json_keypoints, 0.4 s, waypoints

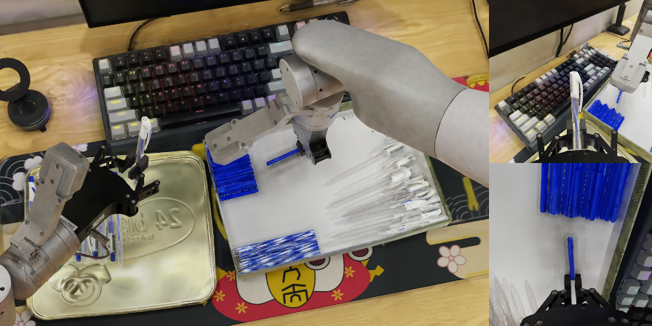R 491 -120 22, 2 1 -100, 96 29 2, 5. L 456 111 132, 68 -65 -34, -67 -74 6, 8. Camera 108 18 1075, 33 -4 -94, -13 -99 0
{"right": {"points": [488.5, -120.8, 141.6, 479.2, -123.1, 21.4, 502.8, -115.9, 21.9]}, "left": {"points": [374.8, 188.2, 173.1, 447.0, 100.2, 132.6, 466.0, 121.0, 130.9]}}

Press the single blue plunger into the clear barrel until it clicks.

{"right": {"points": [490.0, -120.8, 161.9, 484.1, -121.9, 41.6, 503.2, -116.2, 42.3]}, "left": {"points": [374.8, 188.2, 173.0, 449.6, 103.1, 132.3, 463.1, 117.9, 131.1]}}
